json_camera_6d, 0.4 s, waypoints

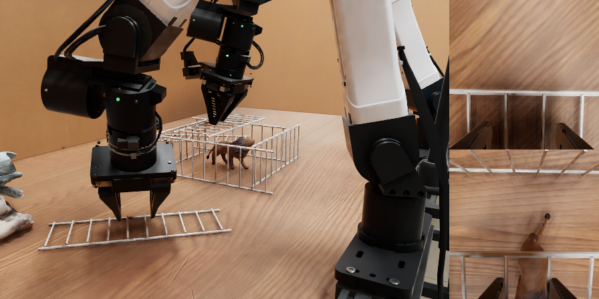R -14 -64 831, -24 91 35, 49 -19 85, 27. L -121 85 568, -8 83 55, 97 -5 22, 41. Camera 243, 0 -97 -24
{"right": {"position": [-0.014, -0.064, 0.831], "rotation": [-0.837, -0.376, 0.399, 0.491, -0.194, 0.849], "gripper": 0.027}, "left": {"position": [-0.121, 0.085, 0.568], "rotation": [-0.210, -0.551, 0.808, 0.974, -0.047, 0.221], "gripper": 0.041}}

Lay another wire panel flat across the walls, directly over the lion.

{"right": {"position": [-0.013, -0.055, 0.835], "rotation": [-0.842, -0.360, 0.402, 0.491, -0.202, 0.848], "gripper": 0.014}, "left": {"position": [-0.121, 0.090, 0.570], "rotation": [-0.207, -0.557, 0.804, 0.975, -0.046, 0.219], "gripper": 0.042}}
